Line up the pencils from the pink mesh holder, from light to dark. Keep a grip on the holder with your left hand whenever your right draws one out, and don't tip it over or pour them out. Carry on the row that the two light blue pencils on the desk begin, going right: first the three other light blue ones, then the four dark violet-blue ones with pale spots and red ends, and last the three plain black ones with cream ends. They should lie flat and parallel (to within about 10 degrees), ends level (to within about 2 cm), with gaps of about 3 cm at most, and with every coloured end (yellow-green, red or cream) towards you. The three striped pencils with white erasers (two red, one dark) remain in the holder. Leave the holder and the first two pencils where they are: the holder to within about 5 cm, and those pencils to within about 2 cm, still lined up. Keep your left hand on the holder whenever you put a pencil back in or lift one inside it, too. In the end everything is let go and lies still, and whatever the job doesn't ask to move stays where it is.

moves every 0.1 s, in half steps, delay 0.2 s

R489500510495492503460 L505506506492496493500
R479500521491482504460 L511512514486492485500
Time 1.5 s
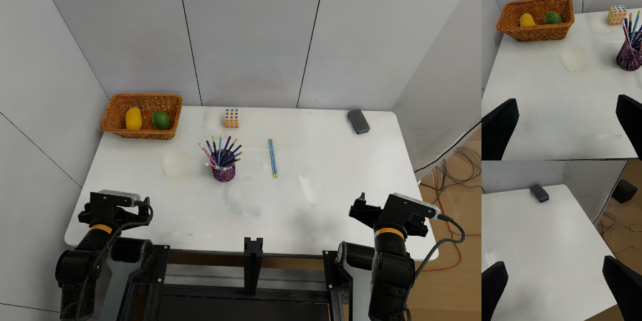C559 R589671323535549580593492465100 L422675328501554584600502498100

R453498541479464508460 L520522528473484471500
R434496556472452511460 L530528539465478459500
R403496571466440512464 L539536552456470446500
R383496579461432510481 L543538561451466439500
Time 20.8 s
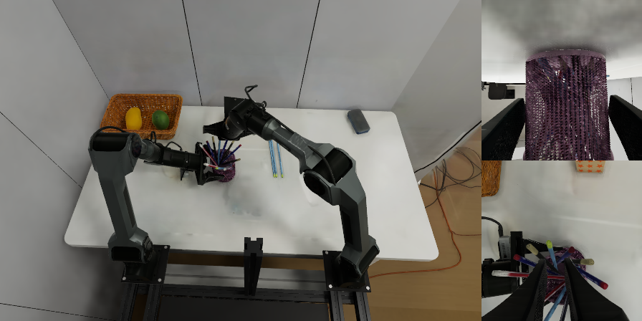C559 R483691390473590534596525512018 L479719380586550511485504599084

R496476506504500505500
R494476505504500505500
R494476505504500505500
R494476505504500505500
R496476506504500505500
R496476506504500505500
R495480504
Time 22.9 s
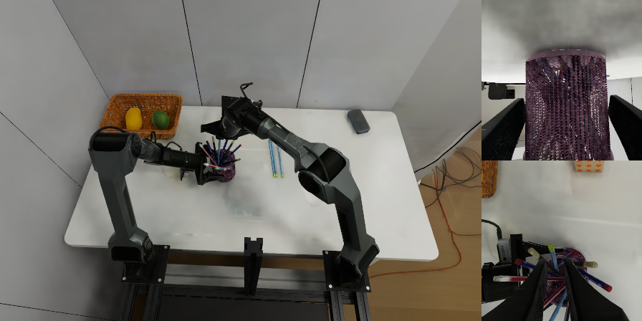C559 R482691391474590534597524511018 L479719380586550511485504599084

R500490500
R497494504
R492498506502498499500
R489502510
R489510510498498496500
R493516508
R496518506
R496518506
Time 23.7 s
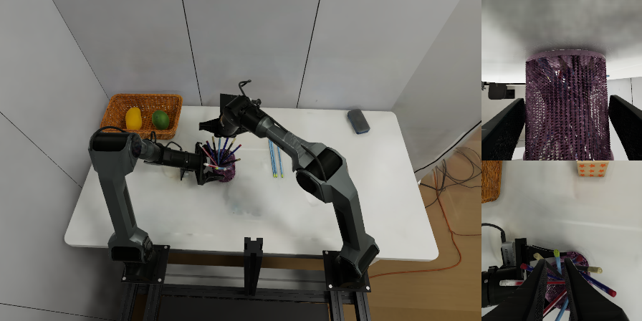C559 R481691393474590534597524511018 L479719380586550511485504599084

R495518507
R493518508
R493518508
R493518508
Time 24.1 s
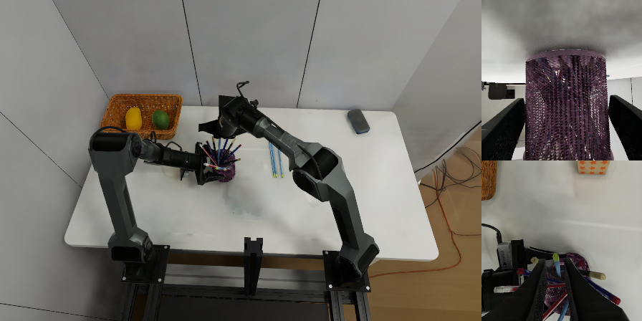C559 R480693394475591533597523511018 L479719380586550511485504599084

R492516511
R490516511
R492512511
R493508508
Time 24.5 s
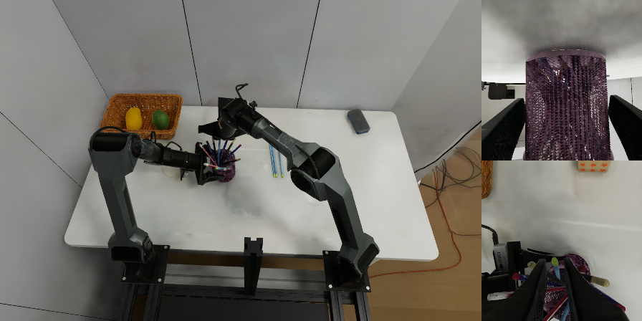C559 R480696394476591532597522511018 L479719380586550511485504599084

R495502507
R495498507
R495498507
R495498507
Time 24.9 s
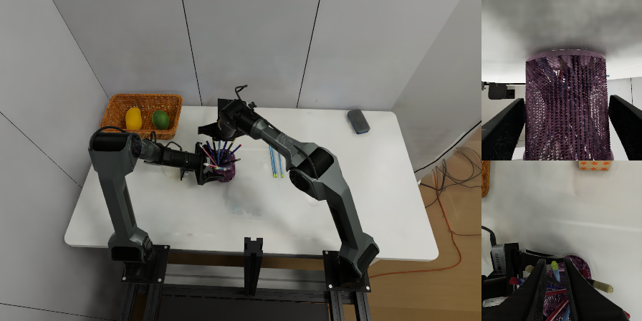C559 R479697394476591532597522511018 L479719380586550511485504599084

R496498506
R496500506
R496500506
R496500506
R496502506
R496500506
R496500506
R498502505
R498502505
R498500505
R497500504
R497500504
R498500505
R498500505
R497500504
R499502503
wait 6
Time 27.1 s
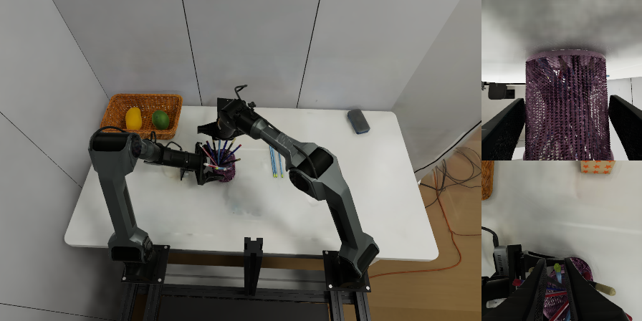C559 R479697395475591533597523512018 L479719380586550511485504599084

hold
hold
hold
hold
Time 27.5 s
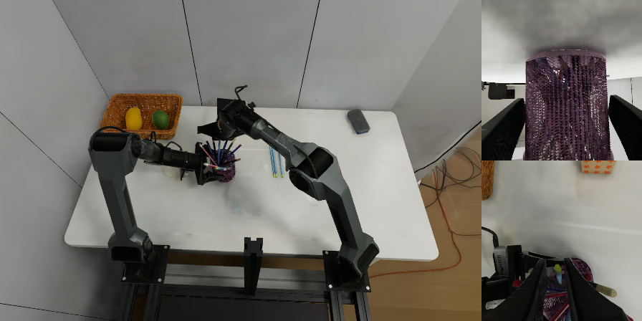C559 R479697395475591533597523512018 L479719380586550511485504599084

R501498502500500500495
R501500502500500500495
R501498502500500500495
R501498502500500500495
R500498500500500500495
R500500500500500500495
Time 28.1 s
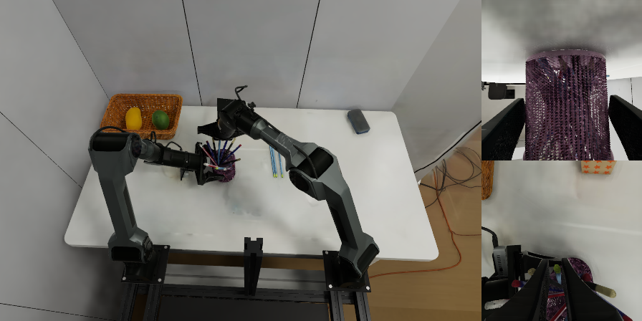C559 R479697395475591533597522512011 L479719380586550511485504599084

R500498500500500500495
R500498500500500500495
R500498500500500500495
R500498500500500500495
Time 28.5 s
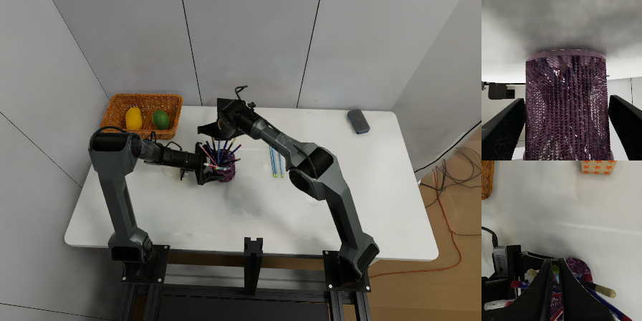C559 R479697395475591533597522513006 L479719380586550511485504599084

R500498500500502500508
hold
R501484511500496504500
R503466521501490506500
R509444533503484512500
R513426540505480515500
